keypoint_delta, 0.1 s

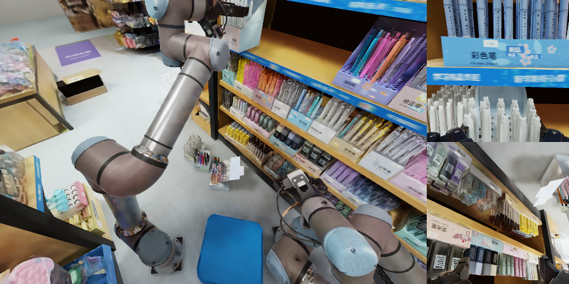R 272 544 305, 5 50 87, -100 5 2, 88. L 86 135 728, 77 20 61, 62 0 -78, 73. Camera 966, -2 76 65, 100 3 0

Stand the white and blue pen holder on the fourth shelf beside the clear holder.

L518501515475500531525501468
